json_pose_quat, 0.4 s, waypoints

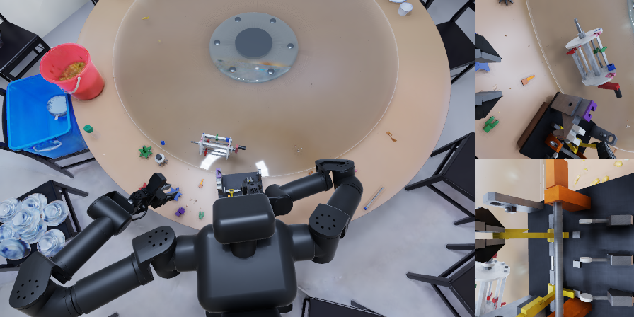R 278 -55 165, 59 1 -81, 0 100 1, 8. L 254 289 219, 36 -44 -82, -77 -64 0, 37. Camera 10 4 1258, 33 -1 -94, -9 -100 -2
{"right": {"position": [0.278, -0.055, 0.165], "rotation": [0.311, 0.002, 0.950, 0.005], "gripper": 0.008}, "left": {"position": [0.254, 0.289, 0.219], "rotation": [0.129, 0.863, -0.406, 0.271], "gripper": 0.037}}

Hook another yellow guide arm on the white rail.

{"right": {"position": [0.262, -0.056, 0.167], "rotation": [0.234, -0.001, 0.972, 0.002], "gripper": 0.004}, "left": {"position": [0.254, 0.290, 0.219], "rotation": [0.128, 0.863, -0.406, 0.272], "gripper": 0.038}}
